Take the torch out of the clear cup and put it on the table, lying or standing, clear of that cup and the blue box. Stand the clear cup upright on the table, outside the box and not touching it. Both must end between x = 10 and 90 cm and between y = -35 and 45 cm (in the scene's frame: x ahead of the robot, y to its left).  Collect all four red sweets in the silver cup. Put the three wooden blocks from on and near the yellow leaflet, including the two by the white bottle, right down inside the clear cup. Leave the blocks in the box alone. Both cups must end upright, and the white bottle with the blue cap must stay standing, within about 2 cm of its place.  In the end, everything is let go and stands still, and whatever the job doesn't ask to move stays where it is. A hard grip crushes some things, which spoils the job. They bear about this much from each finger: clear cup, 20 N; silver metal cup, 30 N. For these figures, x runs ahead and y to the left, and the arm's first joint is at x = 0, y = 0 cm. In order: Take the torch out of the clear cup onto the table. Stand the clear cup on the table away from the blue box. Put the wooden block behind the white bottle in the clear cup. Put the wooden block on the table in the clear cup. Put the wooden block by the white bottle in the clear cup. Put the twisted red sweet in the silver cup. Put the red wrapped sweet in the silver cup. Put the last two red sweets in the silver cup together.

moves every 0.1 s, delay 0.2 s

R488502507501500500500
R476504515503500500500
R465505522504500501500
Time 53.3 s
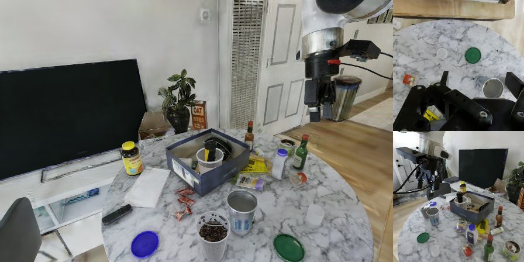C526 R583556366504594466424481438088e645455295

R458506526505500501500
R454506528504501500500
R453506528504501500500
R453505529504502500500
R453505529504502501500
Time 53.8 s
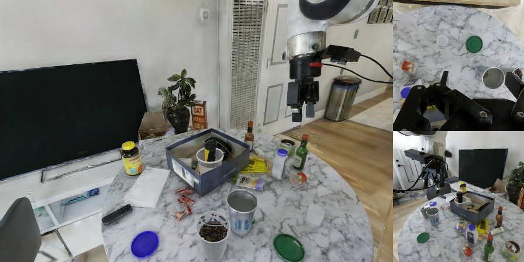C526 R573558373504596472425484436088e640455300

R453505529504502501500
R453505529504502501500
R453505529504501501500
R452505529504501501500
R453505529504501501500
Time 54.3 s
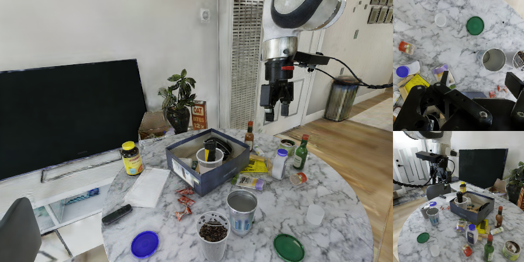C526 R559560382503598478425488435088e630456309

R453506530505502500500
R453506530505502500500
R454506531505502500500
R455506532505501500500
R455506533506501500500
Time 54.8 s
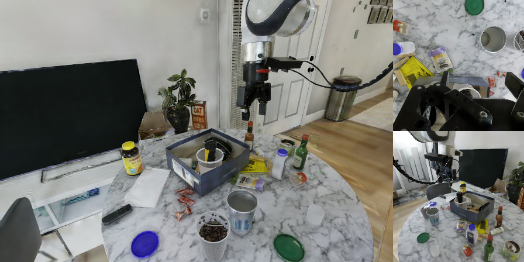C526 R544563391501599483425490434088e620460318

R456507534506501499500
R456508534506501499500
R457511534506501499500
R457513535507501499500
R469510527506501499500
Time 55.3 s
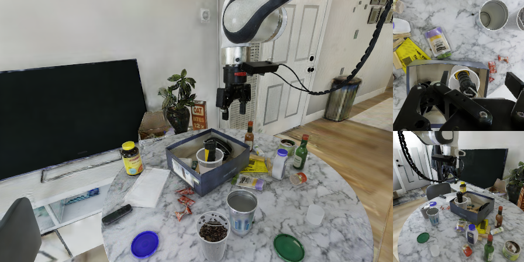C526 R530565401500599488425492434088e611465325

R471511526505500499500
R474510524505500499500
R475509524505501500500
R481506520505501500500
R484507518504501500500
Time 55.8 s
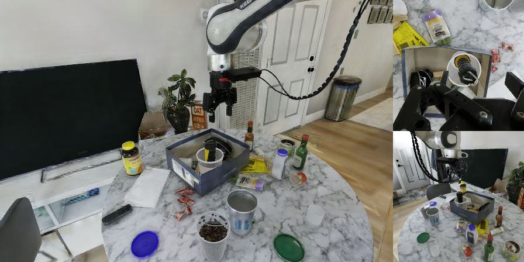C526 R520570409500600493426495433088e603472331

R486506516504501499500
R487506515504501499500
R487505514504501499500
R488505514504501499500
R489505513504501500500
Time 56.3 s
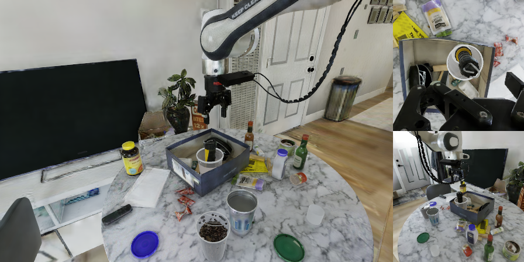C526 R516573413500600495425497433088e599475334

R489505513504501500500
R490504513504501500500
R492502511503501499500
R494501509503501499500
R495499508503501499500
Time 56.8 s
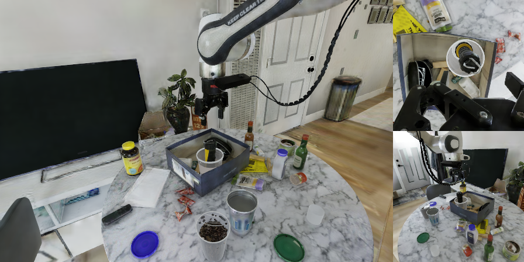C526 R514575415499600497425498433088e597477336

R496499507503501499500
R496498507
R496499507
R497499506
R498500504
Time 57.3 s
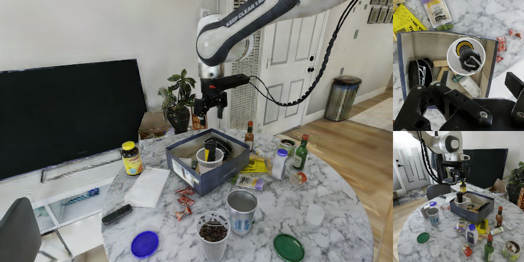C526 R513575416500600498425499434088e597478336

R499501503
hold
hold
hold
hold
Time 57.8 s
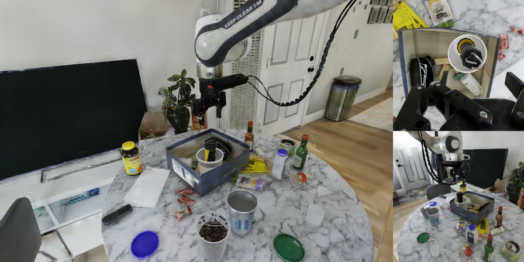C526 R512576417500600500425500434088e596479337

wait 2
R500511498
R500522497
R500533496
R501541495
R502543495
R502542495
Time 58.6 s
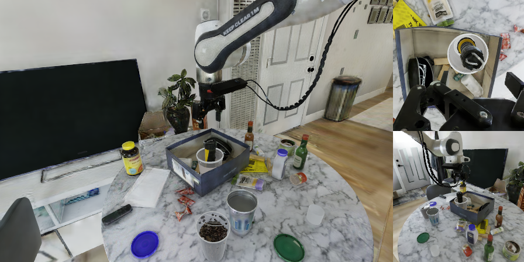C526 R511581417500600500425500434088e595480337

R503540495
R503538496
R503534496
R502531496
R501522497
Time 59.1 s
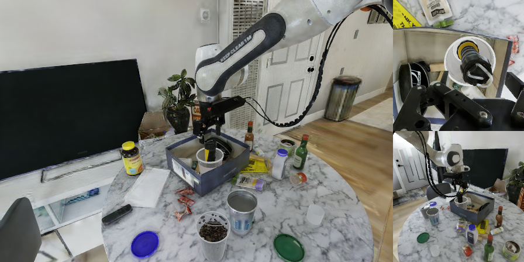C526 R511596417501600500425501434088e591485340

R501514498
R501506498
R501502498
R501500498499501501460
R501500498499501501460
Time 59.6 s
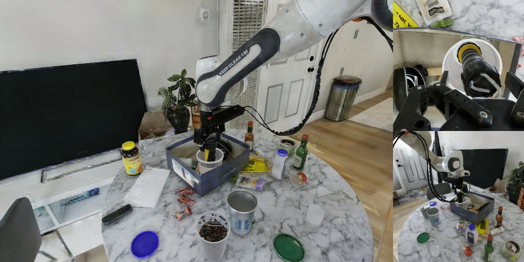C526 R512604417501600501425501434088e590488341

R501500498499501501460
R501500498499501501460
R501500497499500501460
R501500497499500501460
R501500497499500501460
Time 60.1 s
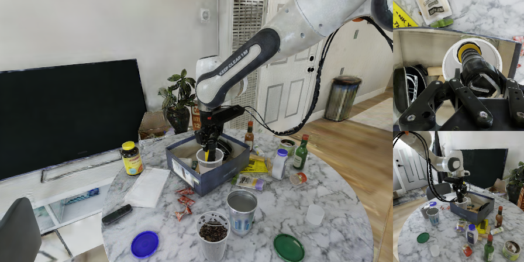C526 R511604417501600501425501434053e590488341

R501500497499500501460
R501500497499500501460
R501500497
R501500497
R501500497
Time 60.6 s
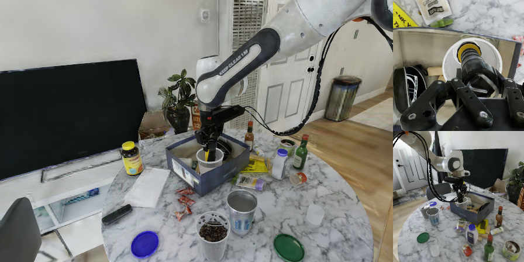C526 R511604417501600501425501434051e590488341

R501500497
R501479497
R500458497
R501437498
R502421499
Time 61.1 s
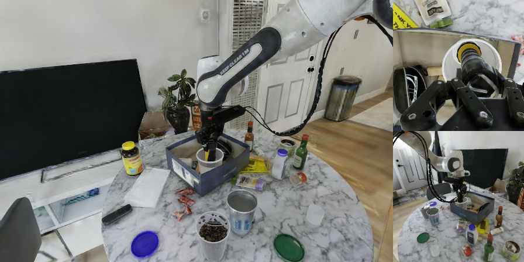C526 R511603417500600501425500434051e591487341

R502414500
R502413501
R504421502
R506429502
R516445500
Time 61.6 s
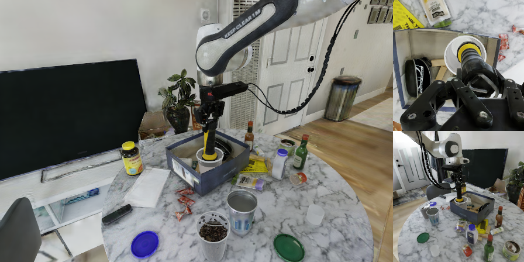C526 R511578416499600500425499434051e596479336

R526457498
R536472495
R545482491
R550488488
R552490487
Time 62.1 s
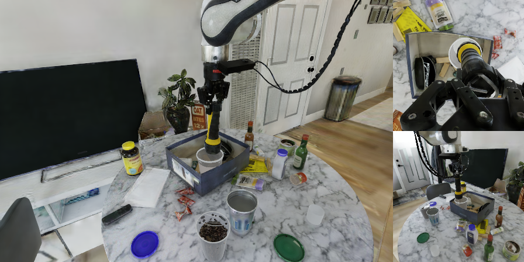C526 R517563414498600499425498434051e602472332

R551490488
R550490489
R550489489
R549489489
R549489490
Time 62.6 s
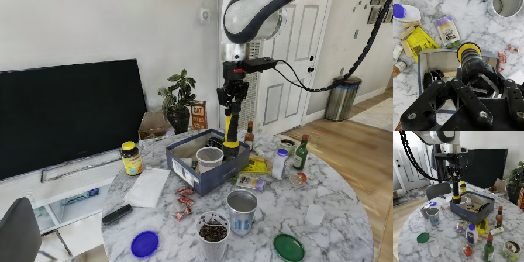C526 R533563408500600497425498434051e612464325

R549489490503500500490
R546488492503499500490
R542488494504499499490
R535488497504499499490
R525489501504499499490
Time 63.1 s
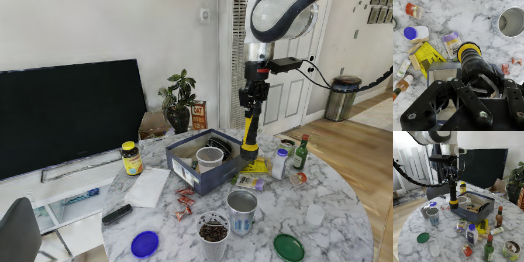C526 R549563401500600496424497435051e622459316

R520489503504499499490
R518489505504499499490
R517490507504499499490
R516489508504499499490
R515489508504499499490
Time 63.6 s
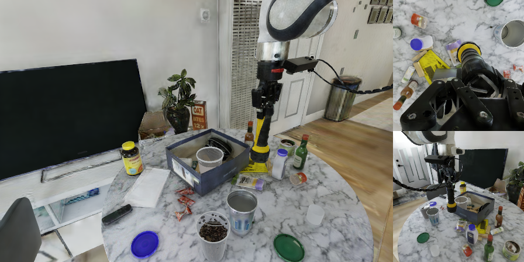C526 R557562398500600496424497435051e628457311

R514488508504499499490
R514488508504499499490
R513488509504499499490
R511489510504499499490
R508489511504499499490
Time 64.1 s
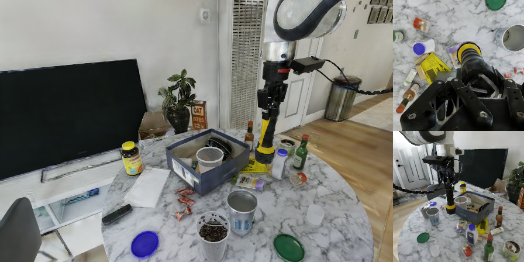C526 R561563396500600496425497434051e631456309

R506489512504499499490
R504489512504499499490
R504489512504499499490
R503489510503500499490
R501492507
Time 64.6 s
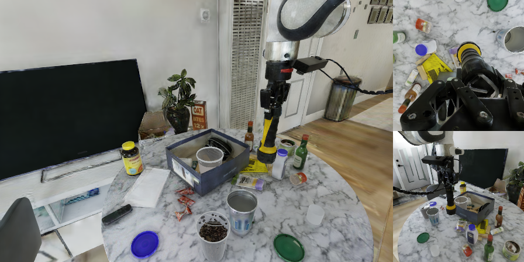C526 R562562396500600497425498434051e632456308

R499494505
R498498502
hold
R499501499
R499502499
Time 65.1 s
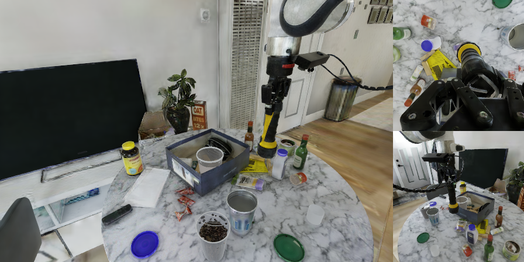C526 R563559399500600500425500434051e633456308

R499502499
R499502499
hold
hold
hold
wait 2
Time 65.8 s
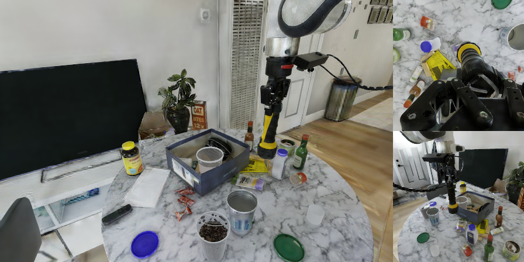C526 R563560399501600500425500434051e632456308

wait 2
R513506496
R526512492
R537517488
R544520484
R546519482502498503490
R546519482503497504490
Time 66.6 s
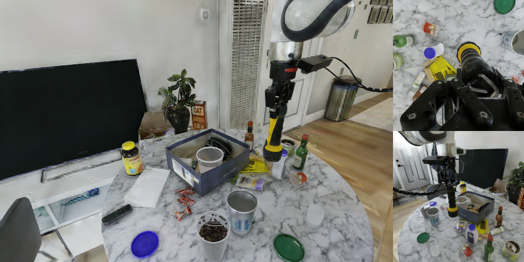C526 R569563398503600498424501435051e634456308

R546519481503497504490
R545519481503497504490
R545519481503498504490
R544519482503498504490
R544519482503498504490
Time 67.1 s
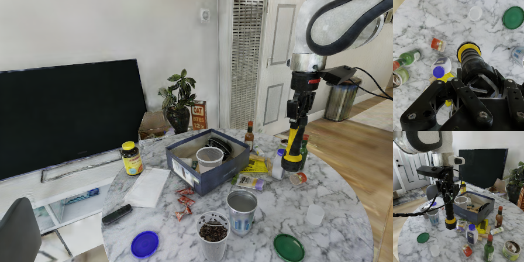C526 R584571392503600497424501435051e641455302

R544519482503497504490
R543519482503497504490
R543519482503497504490
R542520482504497504490
R541521482504498504490
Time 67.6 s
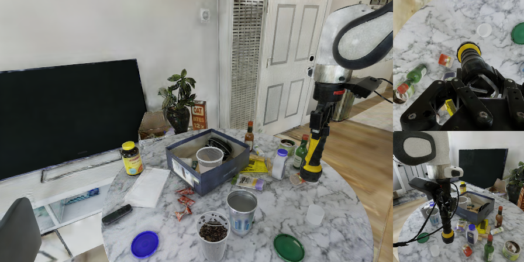C526 R600578387503600496424500436051e647455296

R540523482504498504490
R538525483504498503490
R533530485504497503490
R528534487503497503490
R517534488503498503490
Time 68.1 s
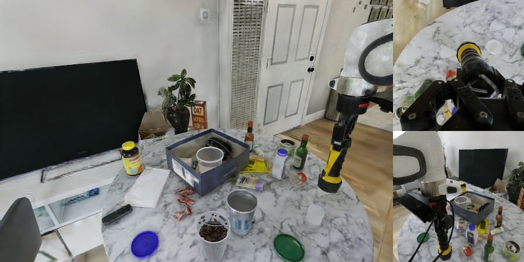C526 R616587381503600497424500436051e651456291

R509532490503498503490
R503531493503498502490
R501530496503498502490
R501529498502498502490
R502528498502498502490
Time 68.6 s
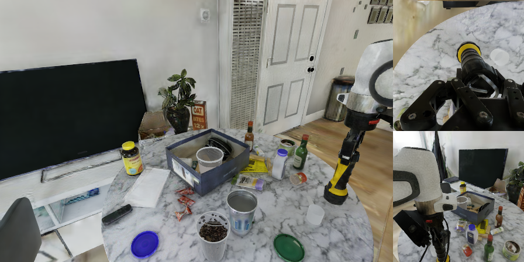C526 R620597378502600498424500435051e650456294

R501522501502498502490
R500515503501498502490
R499509502501498502490
R498504502502499503490
R497502502502499503538
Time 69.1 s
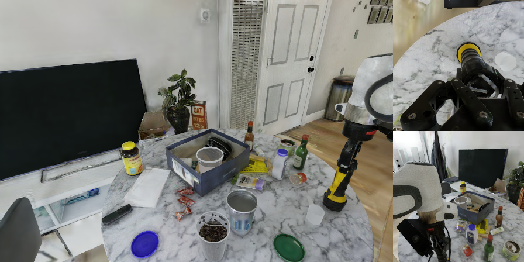C526 R622605378503600498424501435051e645455302

R497501501502499503538
R497501501502499503538
R497502500502499503530
R498503497501499503521
R499503496500500502511
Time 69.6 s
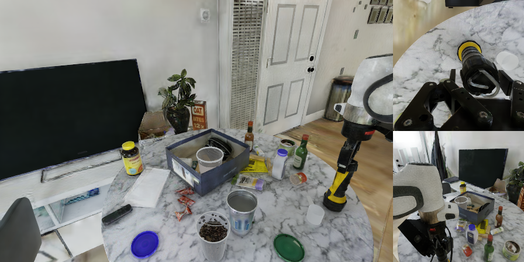C526 R622605379502600499425501434072e645455303

R500503495
R500502496
R500501498
hold
hold
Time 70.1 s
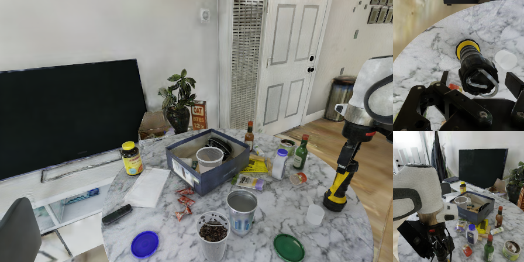C526 R621606378500600500425500434088e645455303

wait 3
R500477501
R500455501
R494444501
R488439503
R477454503502500498500
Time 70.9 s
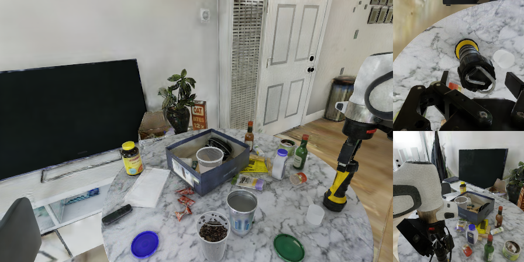C526 R620602379500600499425499434088e647455299

R467471503502501497500
R460487504501502496460
R455496504500502495460
R453500507499502495460
R452501510499502495460
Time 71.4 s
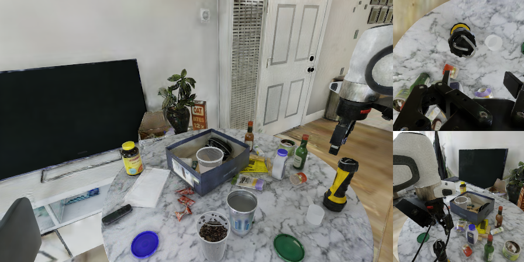C526 R610588381499600503426501433080e651456289

R452502513500502495467
R451503514500502495476
R450503514500503495486
R449503514500503495500
R449503514501503495500
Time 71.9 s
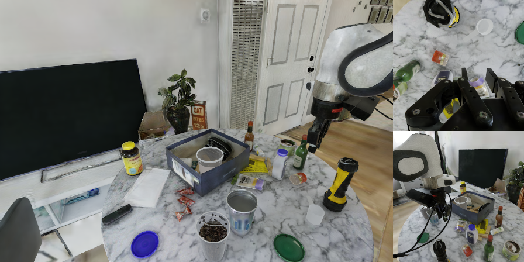C526 R593587384502600504426504432033e644455298

R449504513500502496500
R449504512500502496500
R449503512500502496500
R449503512500503495500
R449503511500503495500
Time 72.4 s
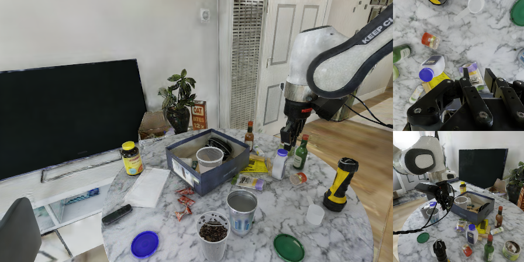C526 R575587389504600507427507432031e633456307

R449503511500503494500
R450503511500502494500
R450502512501502494500
R451502513501502494500
R452502514501502494500
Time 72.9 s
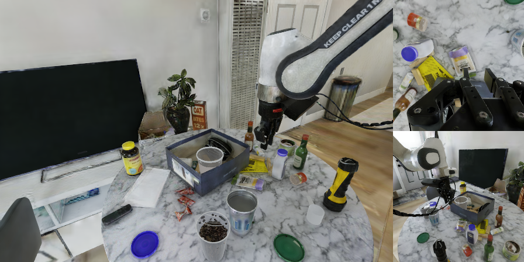C526 R557588392505600508426509433031e623458315

R452502514502502493500
R451503514502502493500
R451503514502502493500
R450504514503502493500
R450506514503502493500
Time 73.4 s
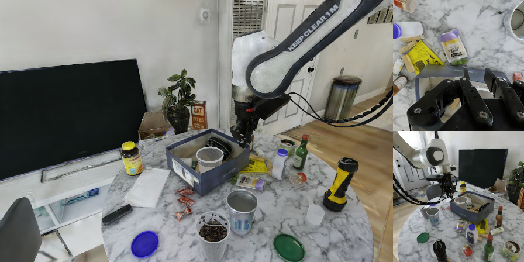C526 R540588396507599509426511433031e613463322

R450508514503502493500
R450509514503502493500
R450510515503502493500
R450511515503502494500
R464509513503503495500
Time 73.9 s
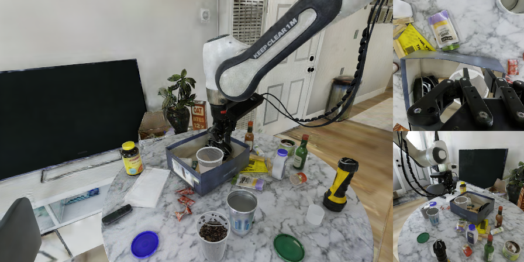C526 R522589400510599511427515433031e601471328

R467508512503503495500
R471507511503503495500
R471505510503502495500
R478503508503502495500
R480503507503502495500
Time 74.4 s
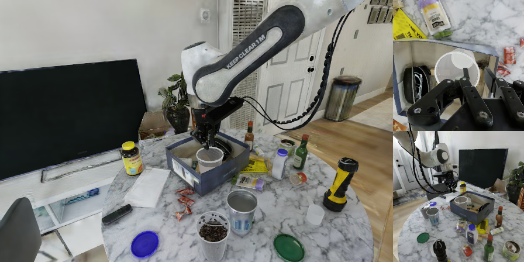C526 R509592404512599512427517433031e592479332

R483503507503503495500
R485502507502503495500
R486502506502503496500
R488502506503503496500
R489502505503503496500
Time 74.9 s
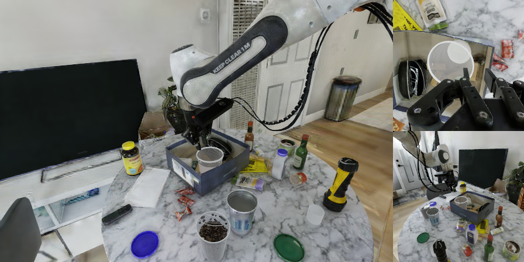C526 R502593405513598513428518433031e587485334

R489502504502503496500
R489502504502502496500
R492501504502502496500
R495501503502503496500
R498500503502503496500
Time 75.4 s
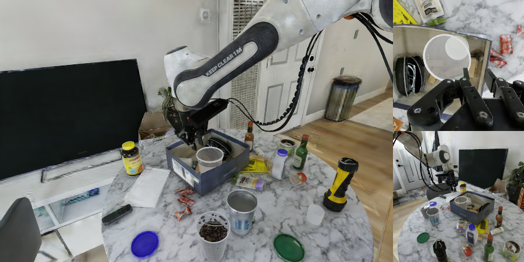C526 R498594407513598513428519434031e584489335

R500499502502503496500
R500499502502502496500
R501499501502502496500
R499500501502502497500
hold
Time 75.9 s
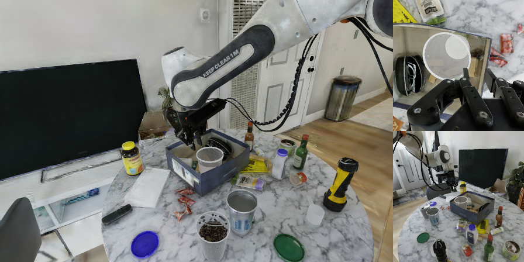C526 R498594407515598513428520434031e583490336

hold
hold
hold
hold
hold
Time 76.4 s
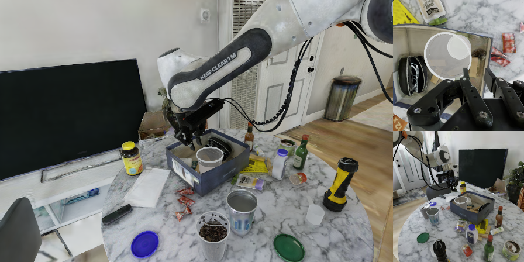C526 R497595407518597514427523436031e582492336

hold
R505511504
R508524508
R511536511
R511545514
R509548513
R508548512
R506542510
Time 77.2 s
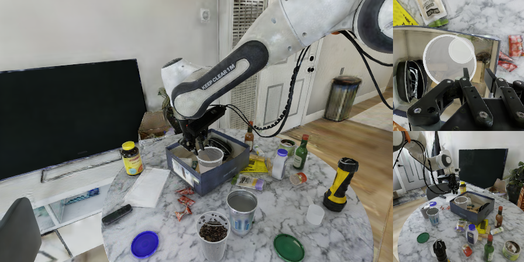C526 R500604410519597513427523436031e581495338

R505535508501499502500
R501523503501499502500
R497513498502499503500
R496505498502499503500
R496501498502499502500
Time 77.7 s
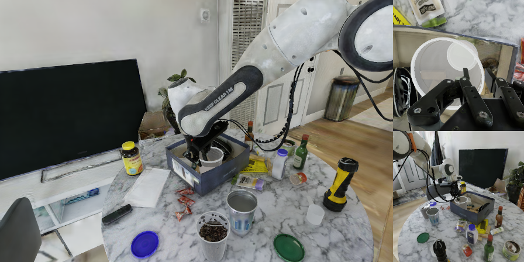C526 R503618411519597513427523436031e579501341

R498501499
hold
R500501500501499502478
R500501501501500502477
R501501500501500502481
